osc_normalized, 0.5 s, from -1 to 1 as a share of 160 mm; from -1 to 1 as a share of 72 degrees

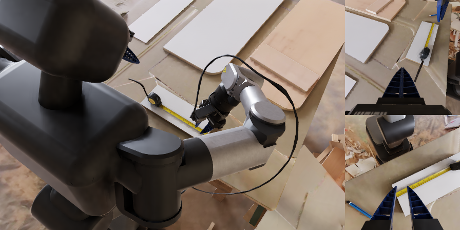R 343 -161 72, -36 25 -90, 45 89 7, 28. L 443 221 142, 26 -66 -71, -93 -37 0, 0. Camera -102 -323 959, 42 28 -86, 54 -84 -1

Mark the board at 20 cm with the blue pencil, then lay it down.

[-0.089, -0.682, -0.103, -0.033, -0.049, 0.433, 0.45, -0.002, 0.002, -0.001, 0.000, 0.000, 0.000, 1.00]
